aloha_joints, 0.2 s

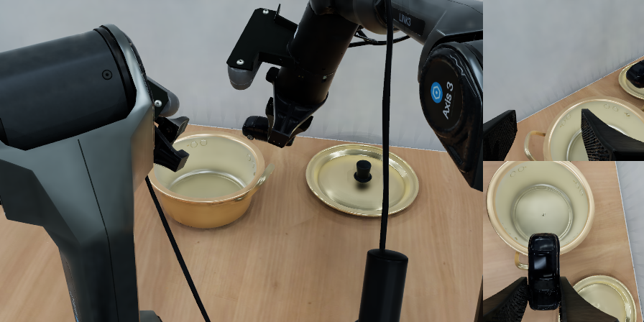R joints 24 102 -84 11 60 -60, 349 64 157, 20 29 -94, 98 -15 16, 29. L joints 39 81 -28 78 -54 -27, 337 215 170, 91 -26 -32, -36 -89 -28, 60. Camera -269 -5 590, 77 15 -62, 19 -98 0
[0.689, 1.414, -0.494, 1.368, -0.940, -0.467, 0.60, 0.414, 1.773, -1.473, 0.195, 1.054, -1.039, 0.29]

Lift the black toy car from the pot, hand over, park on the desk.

[0.582, 1.393, -0.513, 1.419, -0.959, -0.480, 0.61, 0.332, 1.666, -1.365, 0.205, 1.018, -1.254, 0.00]
